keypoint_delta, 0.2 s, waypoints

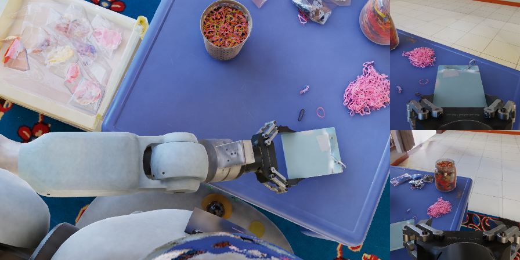R 414 807 22, 13 58 81, 99 0 -16, 104. L 210 966 106, 80 59 11, 14 0 -99, 92. Camera 1391, 0 99 16, 100 0 0

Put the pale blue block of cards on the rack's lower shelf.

L479500502495501548502500466
